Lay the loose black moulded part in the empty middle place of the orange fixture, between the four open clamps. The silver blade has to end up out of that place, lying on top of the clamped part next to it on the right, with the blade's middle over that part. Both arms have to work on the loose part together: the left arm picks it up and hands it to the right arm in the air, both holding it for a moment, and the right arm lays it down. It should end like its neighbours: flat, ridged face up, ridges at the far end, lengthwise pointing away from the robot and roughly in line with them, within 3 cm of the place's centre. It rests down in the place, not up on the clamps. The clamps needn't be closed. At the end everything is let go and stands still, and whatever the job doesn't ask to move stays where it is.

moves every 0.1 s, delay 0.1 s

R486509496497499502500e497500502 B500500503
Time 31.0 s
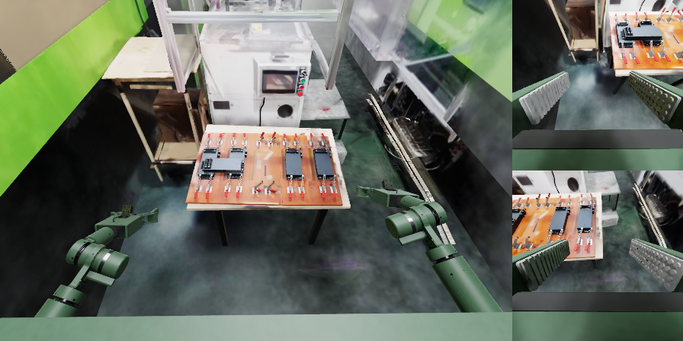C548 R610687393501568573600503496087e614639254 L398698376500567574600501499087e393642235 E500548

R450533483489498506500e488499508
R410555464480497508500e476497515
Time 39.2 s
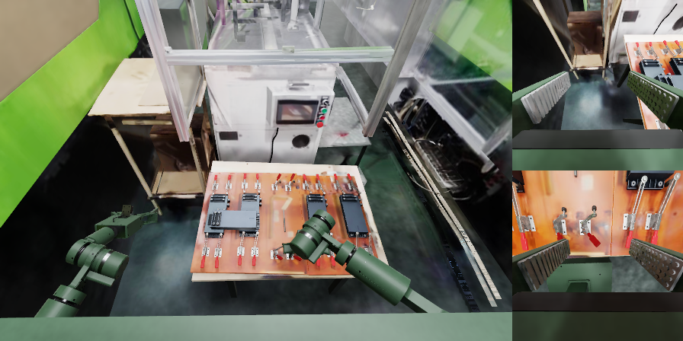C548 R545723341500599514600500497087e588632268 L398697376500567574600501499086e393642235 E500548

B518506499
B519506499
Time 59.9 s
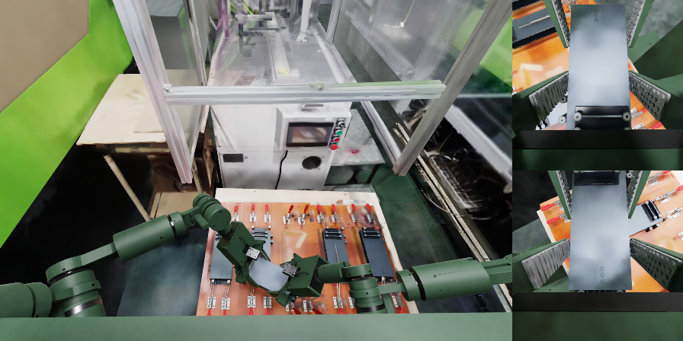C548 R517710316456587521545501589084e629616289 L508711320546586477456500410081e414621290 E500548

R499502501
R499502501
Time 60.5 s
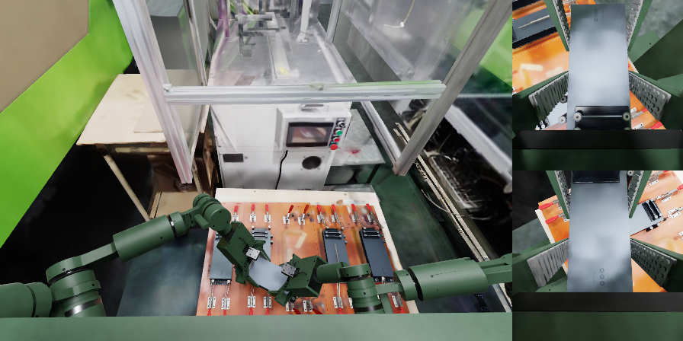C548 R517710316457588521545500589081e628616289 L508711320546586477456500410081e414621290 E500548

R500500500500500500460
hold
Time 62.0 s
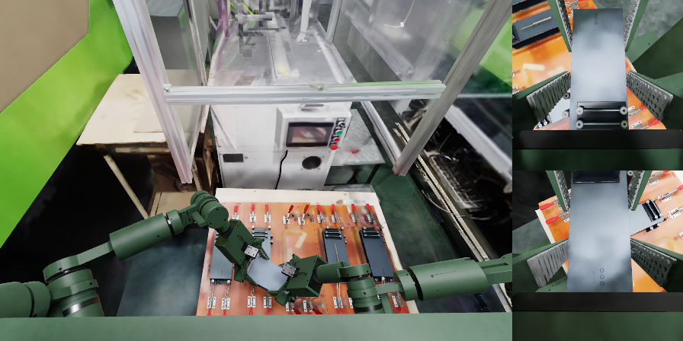C548 R517710316457588521545500589081e628616289 L507707321546586477456500410083e413622290 E500548

L494489503e501506492
L496488502
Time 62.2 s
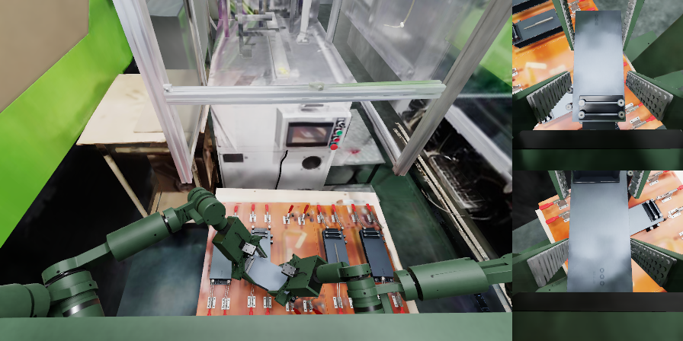C548 R517710316457588521545500589081e628616289 L505705322545586477456500410083e412622289 E500548

L494488504
L494490504
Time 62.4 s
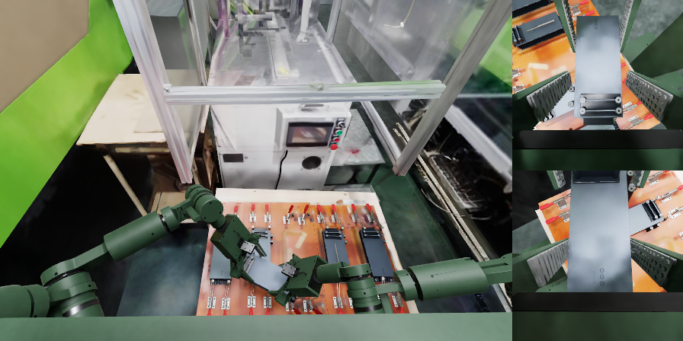C548 R517710316457588521545500589081e628616289 L504702322546586477456500410083e411622289 E500548

L496495502
hold
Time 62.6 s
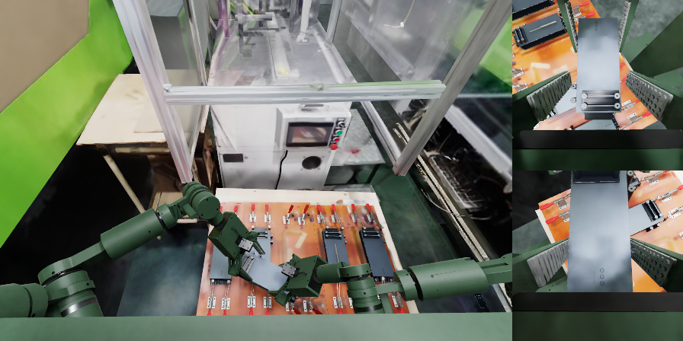C548 R517710316457588521545500589081e628616289 L503701323546586477456500410083e411622289 E500548

hold
hold
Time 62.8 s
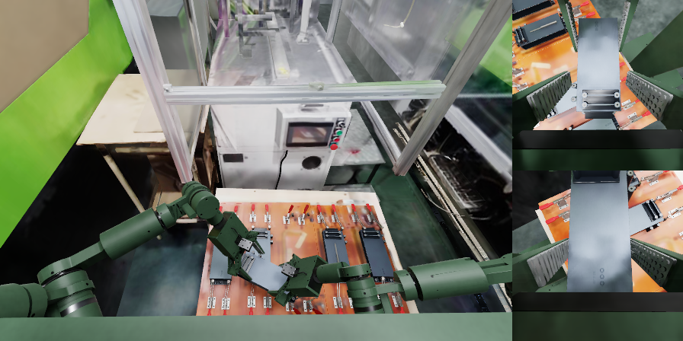C548 R517710316457588521545500589081e628616289 L503701323546586478456500410083e410622289 E500548

R499501504500502500490e499501499
R499505516501508501490e494506496
R500509530501516501490e489513491
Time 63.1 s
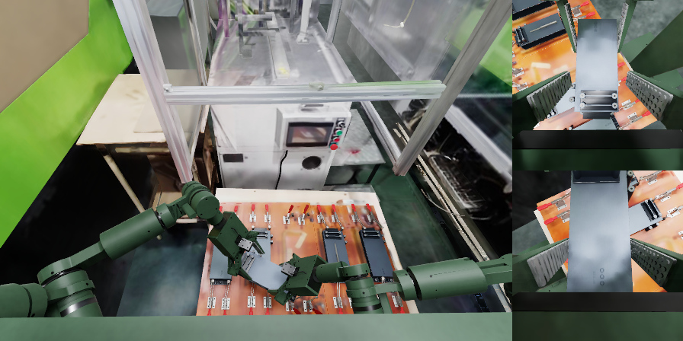C548 R517711319458587524550500587081e626617288 L503701323546586478456500410083e410622289 E500548

R503513540501522501490e482518486
R508517544501528502490e479521481
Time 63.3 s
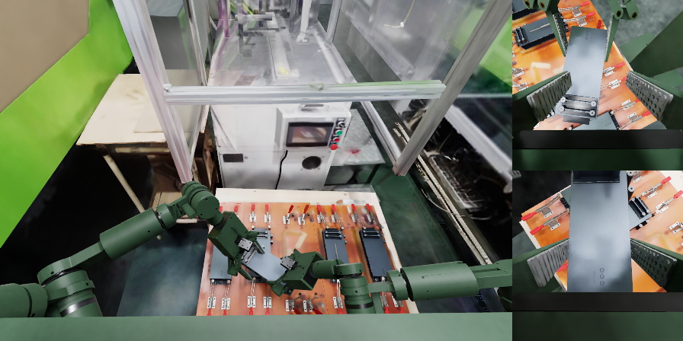C548 R518713326461587530560500580081e624620286 L503701323546586478456500410083e410622289 E500548

R516522542501532502490e476523477
R524526535500533501490e474522474
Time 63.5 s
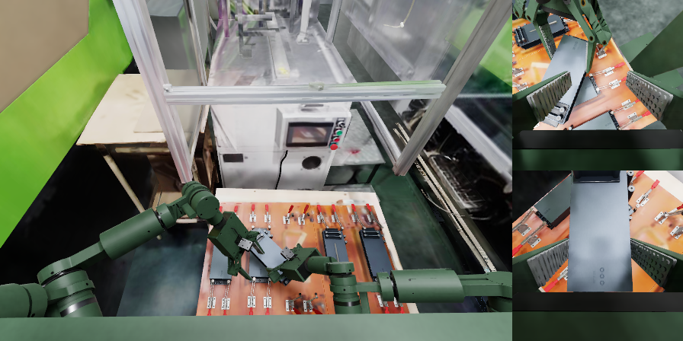C548 R520717336468586539577500564081e619624282 L503701323546586478456500410083e410622289 E500548

R532530525499534501490e473521472
R537532514499533501490e475518471
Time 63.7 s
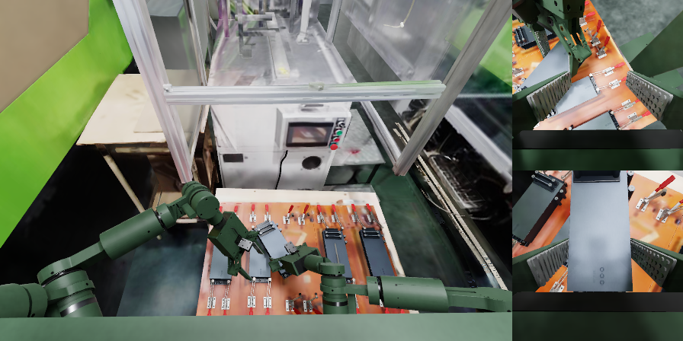C548 R527723344478586546591501542081e614629276 L503701323546586478456500410083e410622289 E500548

R538532502499529500490e477515473
R534529494499525499490e480511476
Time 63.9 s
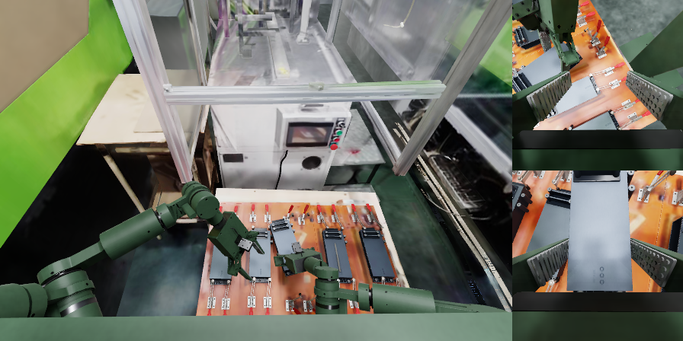C548 R535730346490586550598501519081e609633270 L503701323546586478456500410083e410622289 E500548

R527523491498518499490e483508482
R515513492499510499490e491504489
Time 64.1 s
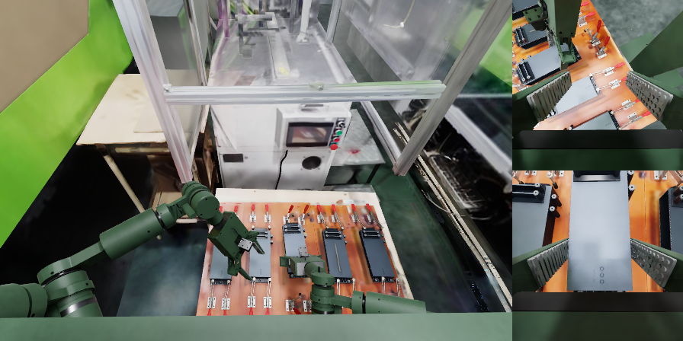C548 R544737345500587550600500499081e605635265 L503701323546586478456500410083e410622289 E500548

R505505496500504500490e496501496
hold
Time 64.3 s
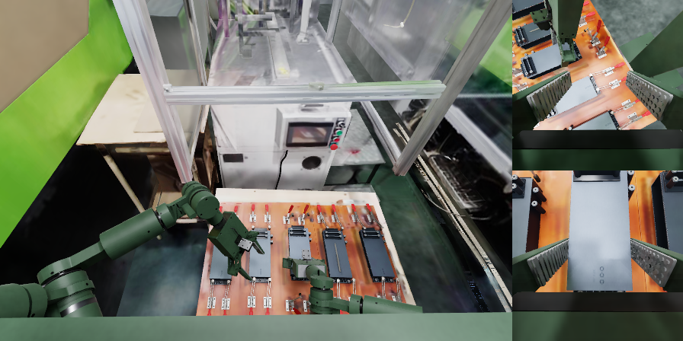C548 R545738344502587550600500496081e603636264 L503701323546586478456500410083e410622289 E500548

hold
hold
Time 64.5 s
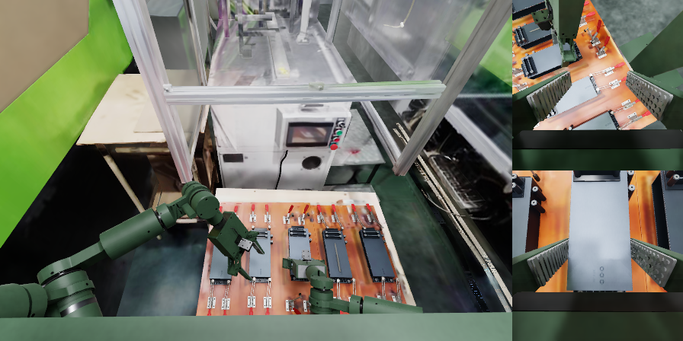C548 R545738344502587550600500495081e603636263 L503701323546586478456500410083e410622289 E500548

hold
R500503500
R500506500
R499507499499499500490
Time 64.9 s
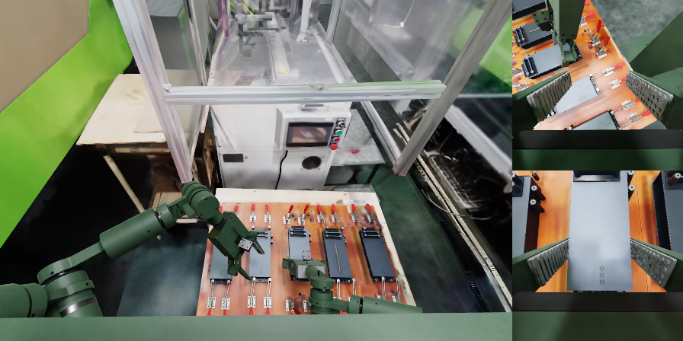C548 R545740344502587550600500495081e603636263 L503701323546586478456500410083e410622289 E500548

R499507499
R500505500
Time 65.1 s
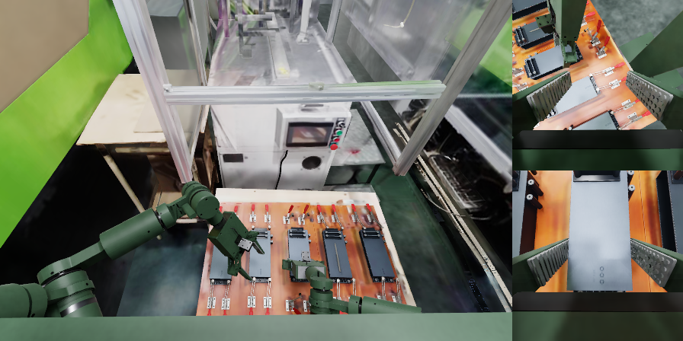C548 R545741343502587549600500496081e603636263 L503701323546586478456500410083e410622289 E500548

R500504500
R500502500500500500514
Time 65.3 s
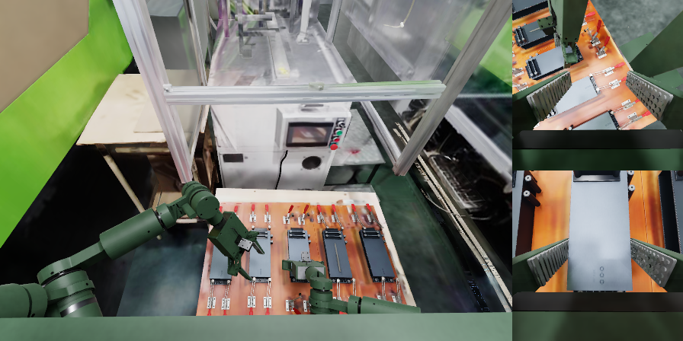C548 R545742343502587549600500496081e602636263 L503701323546586478456500410083e410622289 E500548

R500500500500500500505
R500500500500500500505
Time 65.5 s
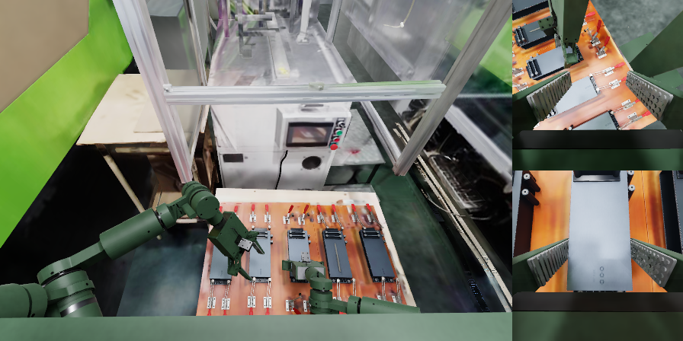C548 R545742343502587549600500496081e602636263 L503701323546586478456500410083e410622289 E500548

hold
hold
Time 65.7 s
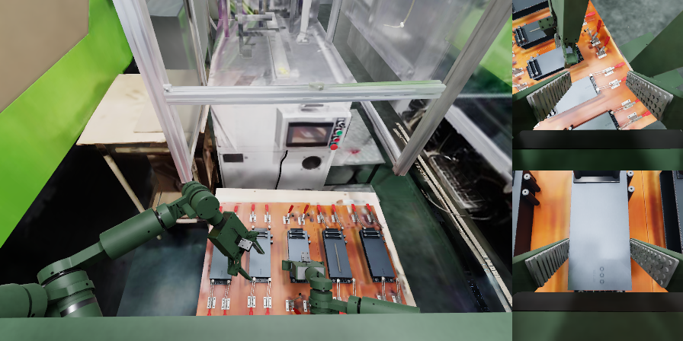C548 R545742343502587549600500496083e602636263 L503701323546586478456500410083e410622289 E500548

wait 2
R499494497
R499489494
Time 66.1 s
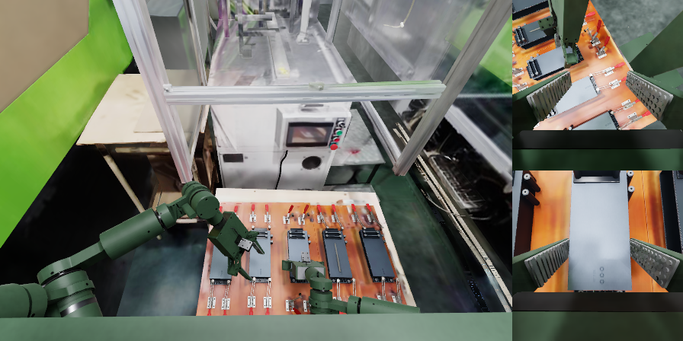C548 R545741343502587549600500496083e602636263 L503701323546586478456500410083e410622289 E500548

R500489493
R500489493
